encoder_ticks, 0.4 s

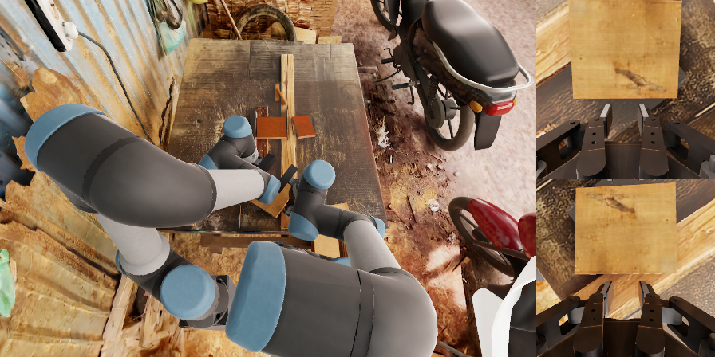R joints -199 -106 159 -147 -78 289, 284 -96 41, 14 17 -98, 78 -62 0, 30. L joints -216 -79 134 -145 -102 93, 376 20 29, -13 -16 -98, -78 62 0, 30. Camera -100 9 947, 47 -3 -88, -5 -100 1
-222,837,3856,380,1157,5339,30,-408,1150,3573,403,887,3102,30

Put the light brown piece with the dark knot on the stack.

-220,849,3859,366,1156,5341,30,-408,1155,3577,395,887,3100,30
